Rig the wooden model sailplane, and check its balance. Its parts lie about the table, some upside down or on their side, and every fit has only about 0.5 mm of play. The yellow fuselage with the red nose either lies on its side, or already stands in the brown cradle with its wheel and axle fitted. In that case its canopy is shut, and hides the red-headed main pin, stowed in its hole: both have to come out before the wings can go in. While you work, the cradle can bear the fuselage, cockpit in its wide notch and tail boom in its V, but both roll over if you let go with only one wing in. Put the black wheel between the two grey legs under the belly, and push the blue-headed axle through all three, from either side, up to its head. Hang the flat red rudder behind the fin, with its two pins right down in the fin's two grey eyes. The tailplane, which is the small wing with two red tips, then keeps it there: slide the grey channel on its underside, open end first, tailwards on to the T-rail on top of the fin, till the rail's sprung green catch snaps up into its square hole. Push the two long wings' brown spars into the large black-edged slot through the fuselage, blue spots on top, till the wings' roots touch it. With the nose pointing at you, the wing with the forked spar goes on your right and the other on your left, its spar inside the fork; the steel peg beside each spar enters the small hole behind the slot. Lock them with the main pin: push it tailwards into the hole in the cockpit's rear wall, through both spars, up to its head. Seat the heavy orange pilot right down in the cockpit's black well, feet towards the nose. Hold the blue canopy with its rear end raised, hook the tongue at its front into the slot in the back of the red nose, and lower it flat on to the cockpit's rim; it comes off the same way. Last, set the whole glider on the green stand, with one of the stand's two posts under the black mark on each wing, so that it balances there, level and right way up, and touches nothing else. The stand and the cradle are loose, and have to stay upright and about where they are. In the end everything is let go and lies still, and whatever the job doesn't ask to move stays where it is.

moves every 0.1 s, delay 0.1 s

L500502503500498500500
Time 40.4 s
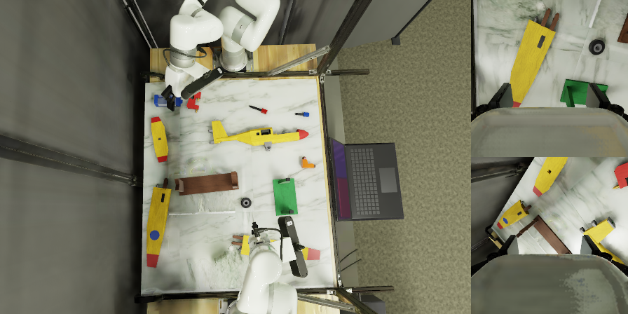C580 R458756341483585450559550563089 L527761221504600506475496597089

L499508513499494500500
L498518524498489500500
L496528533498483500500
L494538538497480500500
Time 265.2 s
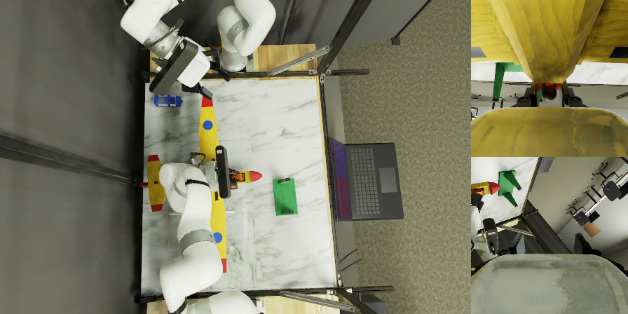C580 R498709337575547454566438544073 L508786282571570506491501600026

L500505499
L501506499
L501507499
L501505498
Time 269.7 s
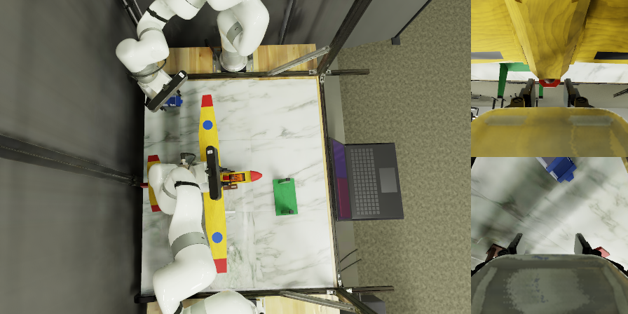C580 R442787356521596482560502580073 L501782281571570506491500600037

R479544527506473514500
R483538522506473512500
R488532518505475509500
R491526513504477507500
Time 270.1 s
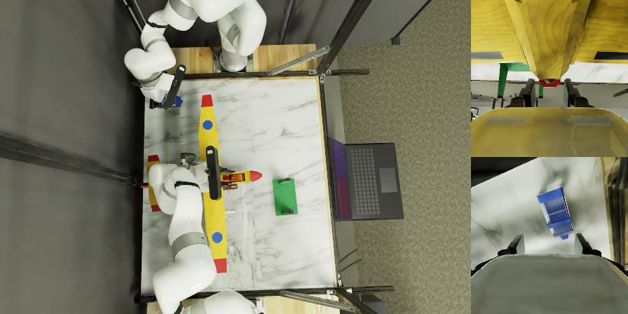C580 R433802366506600496521503598073 L501782281571570506491500600037

R495520510503482506500
R498515507502487503500
R500509504502492501500
R500504501
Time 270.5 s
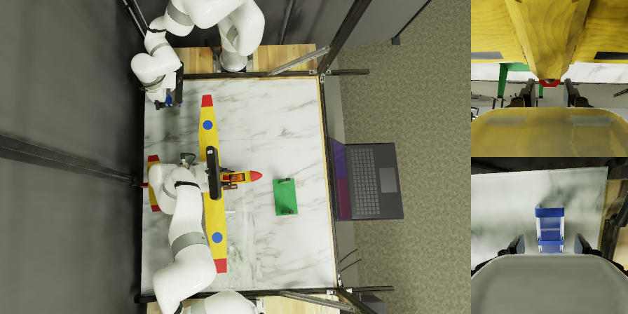C580 R431808368500600500500500600073 L501782281571570506491500600037

hold
hold
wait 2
R501501500500500500491
R501503501500500500491
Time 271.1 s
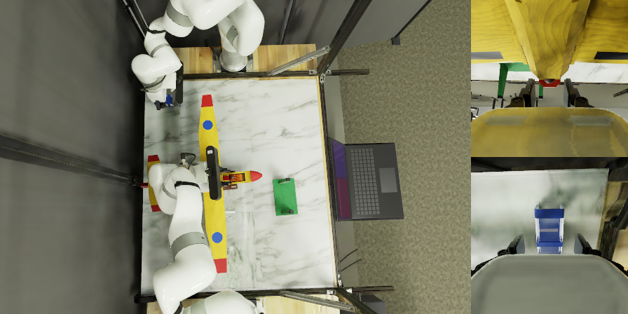C580 R431808368500600500500500600071 L501782281571570506491500600037

R501507501500500500493
R500510500
R501513501
R501515501
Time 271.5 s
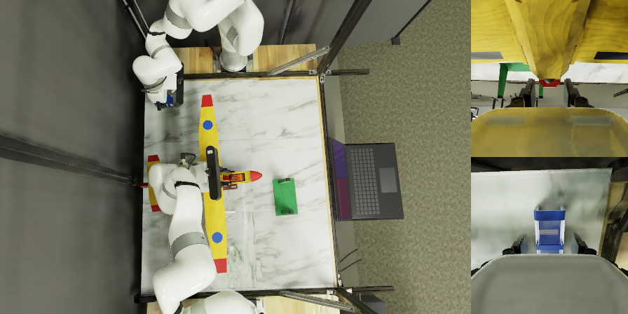C580 R430812368499600500500500600065 L501782281571570506491500600037

R502509501
R502509501
R500511500
R501512501
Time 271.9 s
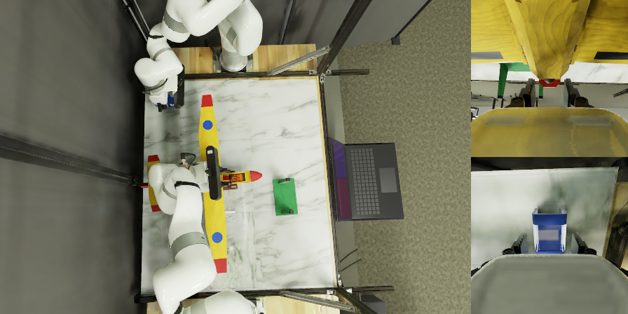C580 R431816368499600500500500600065 L501782281571570506491500600037

R501509500
R501505500
R500503500
hold
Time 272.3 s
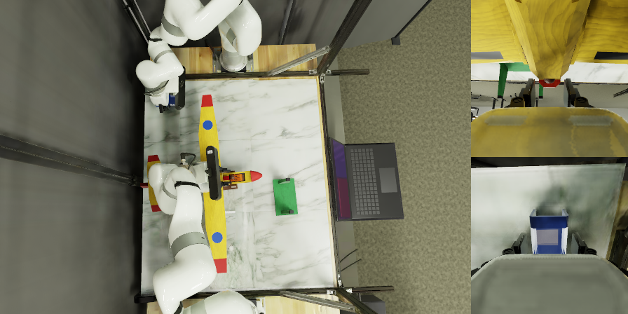C580 R431819369500600500500500600065 L501782281571570506491500600037

hold
R500500500499500500460
R500500500499500500460
R500500500500501500460
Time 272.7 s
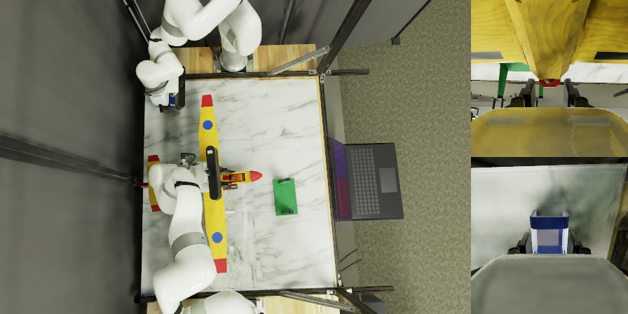C580 R431819368500600499500501600044 L501782281571570506491500600037

R500500500500500500460
R500500500500500500460
R500500500500500500460
R500498500
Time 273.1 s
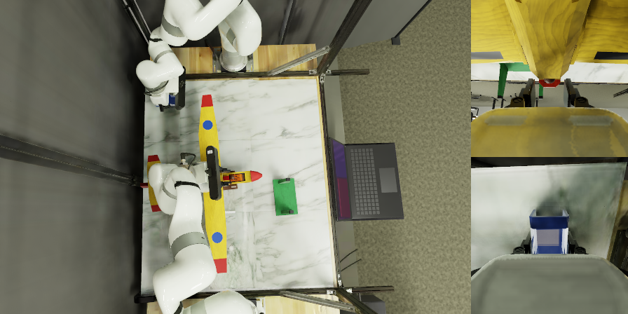C580 R431819369500600500500500600044 L501782281571570506491500600037

R500496500
R500491500
R500487499
R502477497
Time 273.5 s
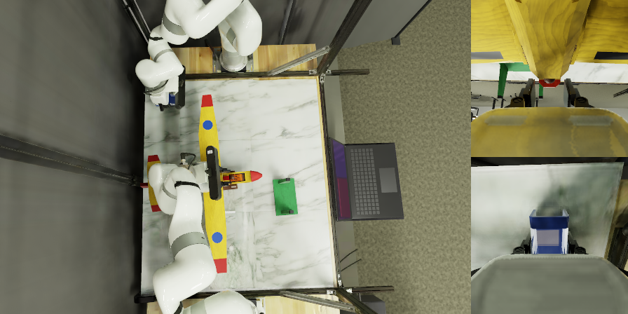C580 R431816369500600500500500600044 L501782281571570506491500600037

R505470496501499501490
R509462493501498503490
R514457491501498503490
R517453489501498503490
